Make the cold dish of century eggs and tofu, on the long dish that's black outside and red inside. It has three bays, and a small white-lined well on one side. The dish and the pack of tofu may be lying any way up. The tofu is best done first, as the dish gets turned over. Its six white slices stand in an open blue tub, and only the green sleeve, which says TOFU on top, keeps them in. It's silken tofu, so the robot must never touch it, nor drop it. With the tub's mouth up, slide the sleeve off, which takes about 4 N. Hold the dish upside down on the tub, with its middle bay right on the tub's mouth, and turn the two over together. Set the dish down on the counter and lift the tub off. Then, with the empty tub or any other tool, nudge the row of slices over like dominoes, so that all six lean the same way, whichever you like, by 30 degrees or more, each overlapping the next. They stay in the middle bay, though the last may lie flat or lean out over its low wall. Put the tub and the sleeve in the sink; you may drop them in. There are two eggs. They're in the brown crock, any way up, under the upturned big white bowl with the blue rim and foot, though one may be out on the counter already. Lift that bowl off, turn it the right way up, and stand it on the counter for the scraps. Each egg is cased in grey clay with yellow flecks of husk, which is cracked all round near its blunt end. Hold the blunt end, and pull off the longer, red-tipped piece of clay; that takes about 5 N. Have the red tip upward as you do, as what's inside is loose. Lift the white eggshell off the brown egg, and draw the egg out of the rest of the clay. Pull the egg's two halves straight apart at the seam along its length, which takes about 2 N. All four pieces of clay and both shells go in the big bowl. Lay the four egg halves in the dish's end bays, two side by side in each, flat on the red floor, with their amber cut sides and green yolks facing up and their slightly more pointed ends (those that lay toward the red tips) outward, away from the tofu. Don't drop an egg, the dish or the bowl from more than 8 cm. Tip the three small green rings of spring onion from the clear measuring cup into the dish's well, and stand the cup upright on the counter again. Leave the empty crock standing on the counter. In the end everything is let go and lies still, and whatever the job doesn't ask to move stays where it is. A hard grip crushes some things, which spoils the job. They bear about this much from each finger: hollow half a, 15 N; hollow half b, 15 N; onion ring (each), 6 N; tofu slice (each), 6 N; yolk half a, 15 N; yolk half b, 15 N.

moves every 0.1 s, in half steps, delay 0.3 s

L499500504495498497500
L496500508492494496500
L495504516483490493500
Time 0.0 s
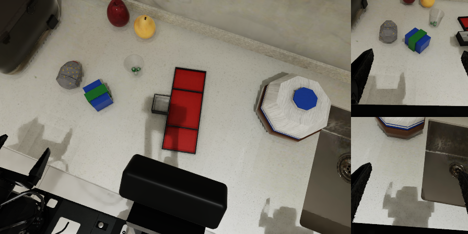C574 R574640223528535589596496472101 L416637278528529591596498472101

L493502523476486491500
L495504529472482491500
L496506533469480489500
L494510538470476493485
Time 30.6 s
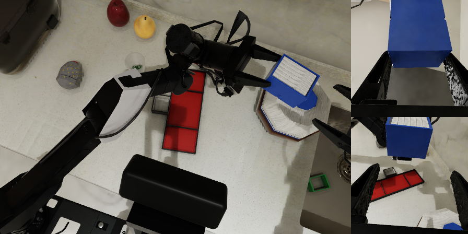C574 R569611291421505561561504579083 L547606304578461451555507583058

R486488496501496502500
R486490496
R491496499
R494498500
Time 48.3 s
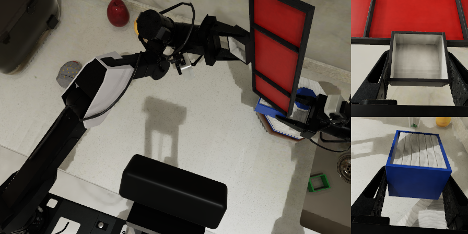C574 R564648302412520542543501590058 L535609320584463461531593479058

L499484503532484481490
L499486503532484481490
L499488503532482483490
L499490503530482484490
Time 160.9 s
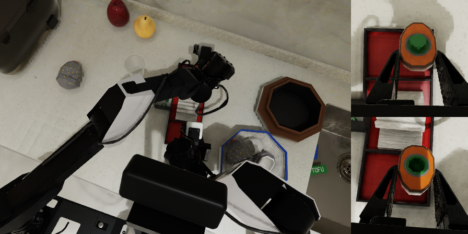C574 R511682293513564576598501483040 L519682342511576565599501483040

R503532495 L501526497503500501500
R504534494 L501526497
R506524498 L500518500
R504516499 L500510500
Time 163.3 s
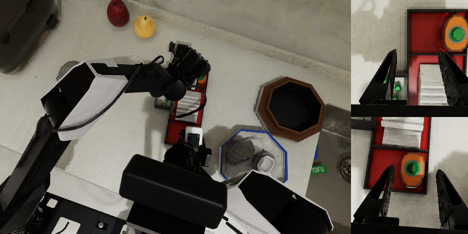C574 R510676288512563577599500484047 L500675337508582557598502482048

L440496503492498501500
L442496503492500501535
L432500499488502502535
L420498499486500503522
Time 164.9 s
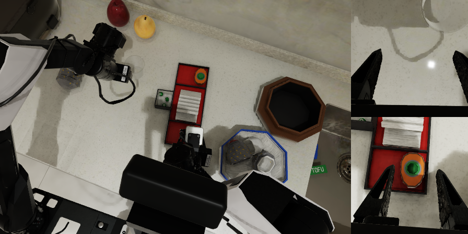C574 R510676288512563577599501484047 L453675336506595532598502478081

L440498497490498501500
L442498496490498501500
L432498497488500502500
L419498498489500504500
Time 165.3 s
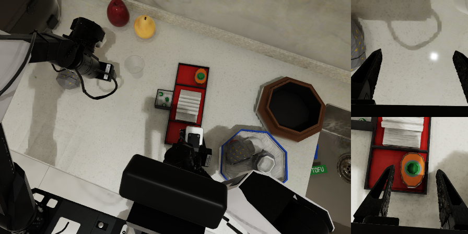C574 R510676288512563577599501484047 L441675336504597524597501477081

L441498501492498503500
L449498500492496501500
L451498499492500501500
L451500499492500501500
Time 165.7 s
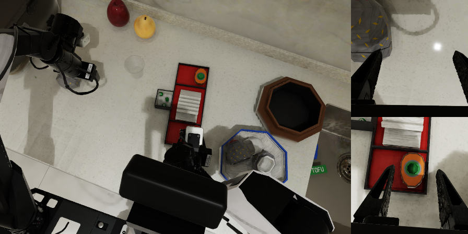C574 R510676288512563577599501484047 L428675335503599516597501476081

L459502497492498501500
L466502499494498502500
L477500499
L481500500496498499500
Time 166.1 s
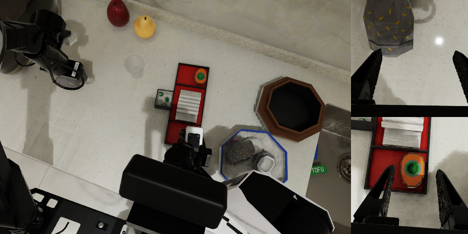C574 R510676288512563577599501484047 L420674334502599511597501475081

L485500499
L483502499
L482500497496500499500
L482500497
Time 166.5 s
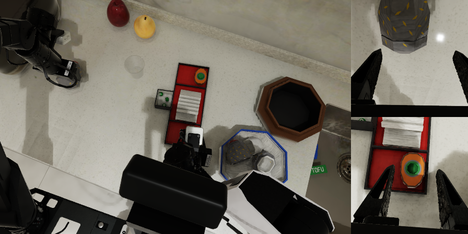C574 R510676288512563577599501484047 L415674334501600509597501475081

L485502499
L493502498
hold
hold
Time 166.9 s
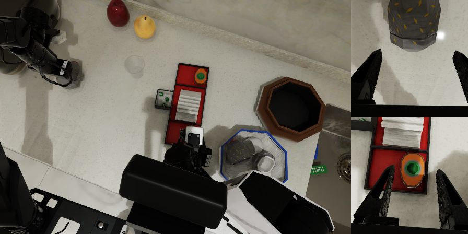C574 R510676288512563577599501484047 L412674334501600507597500475081

hold
L500508500
L500514500
L503530501
L503542501
L504550499
L504552499500502500500
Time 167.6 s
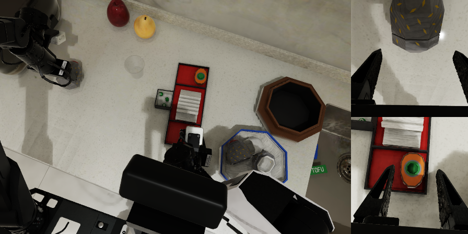C574 R510676288512563577599501484047 L412676335502600507597500475081

L506542500
L504532499
L502518499500500500469
L502508499500500500469
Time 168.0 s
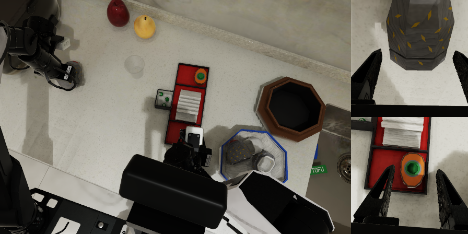C574 R510676288512563577599501484047 L412685335502600507597500475081

L502502499500500500481
L502502499500500500487
L502500499500500500487
L502498499500500500487
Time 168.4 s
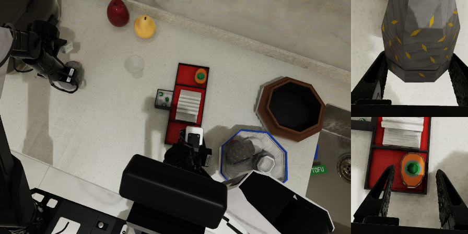C574 R510676288512563577599501484047 L412688335502600507597500475064

L502482499
L502464499
L513448496503504495490
L525438498509508491490
L547448489513514483490
L561464475514520478490
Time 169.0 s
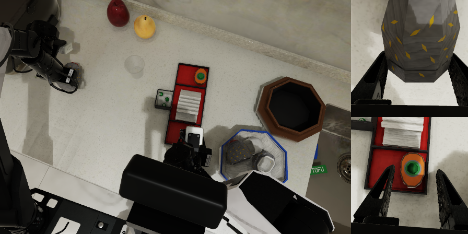C574 R510676288512563577599501484047 L412685334502600505597499475064

L543482477510516486490
L544484481510516486490
L559484476512520479490
L552484480513516481490
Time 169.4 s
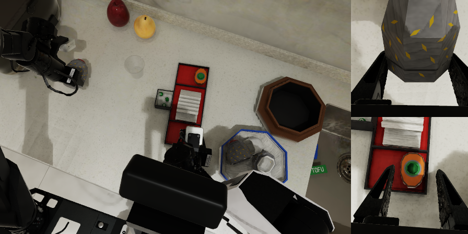C574 R510676288512563577599501484047 L421678331514598511593491466064

L549484477513516481490
L561484475514520478490
L550484479511518484490
L551484477511518482490
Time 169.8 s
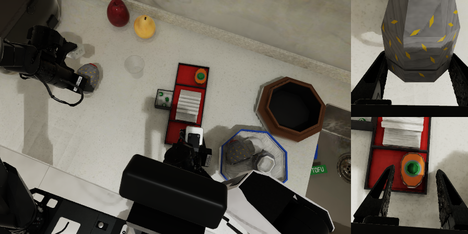C574 R510676288512563577599501484047 L430676327527595515588482455064

L561484473513520477490
L552484478513518481490
R501498502497498499500 L551484477513518483490
R499494504496494499500 L563482475514520478490
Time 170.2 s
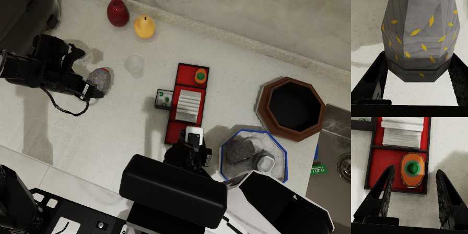C574 R510676288512563577599501484047 L441674322541589517579475444064

R500492506 L554482478513518481490
R504478513491490499500 L551484477513518481490
R506472519484482495500 L561484473513520477490
R510466524491488497500 L554484478511518482490
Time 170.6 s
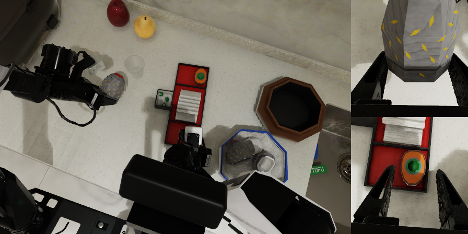C574 R510676288511565575599500486047 L451672317555582518567470432064

R514456523491488499500 L553486476511518482490
R517456513482478497500 L562486471513520477490
R518458515487484498500 L551488477510518480490
R526444515490486501536 L550490473509518482490
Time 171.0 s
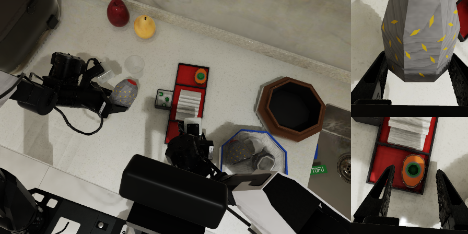C574 R510672290504572570600496498047 L461670312566573516555467423064

R526442502483480499536 L560486472511520477490
R527448504489486499523 L553484476510518480490
R528438501491486503505 L549488475509516482490
R533436485484480501500 L558486472512518479490
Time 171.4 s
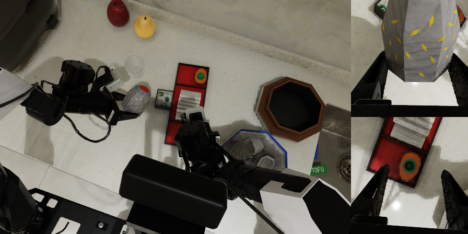C574 R512666290496581559599495514069 L471669307577562512541467415064

R534442489488486502500 L552488474510518480490
R534436487491488505500 L548490473509518482490
R535438473487484504500 L553486476511518482490
R537436473487484504500 L554484473512518479490
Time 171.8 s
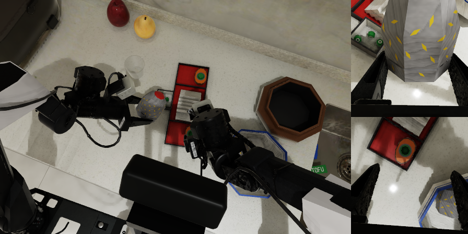C574 R517656287488587548596497528082 L482666303586551507526469409064

R532440481491488505500 L559484470511520477490
R530450482493492504500 L565484468513522475490
R521468487496494501500 L551488475510518480490
R513482496 L553486476512518479490
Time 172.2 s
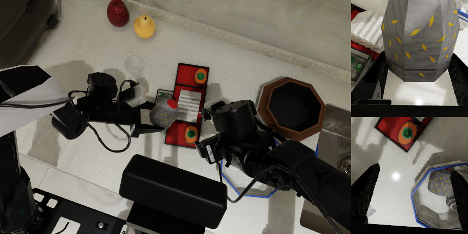C574 R522646281480591537592504539082 L492665297592540499512472405064

R506492500 L563480473515520476490
R504498501 L553482476512518479490
R503498503 L553484476512518479490
R503498503 L558482477513518477490
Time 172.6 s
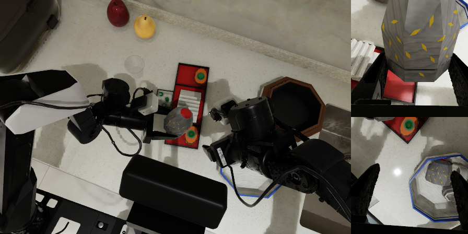C574 R525641279478592534590506543082 L502664292596528489496477403064

R503498503 L551482477512516479490
L542486482511514484490
L537482485509512484490
L534482487508510485490
